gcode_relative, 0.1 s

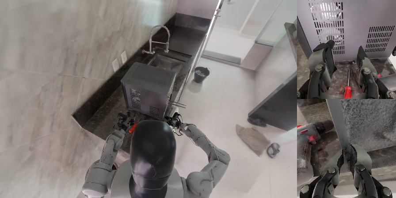R 541 -115 59, 43 90 -7, 89 -44 -15, 10. L 468 157 210, 92 -38 6, -38 -92 1, 36. Camera -68 -1 1101, 62 4 -79, 8 -100 1

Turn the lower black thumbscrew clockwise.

T1 G91 G1 X0.1 Y-0.3 Z-0.1 A3.7 B8.0 C0.0 S2.2
T2 G91 G1 X0.0 Y0.0 Z0.0 A0.0 B0.0 C0.0 S36.1
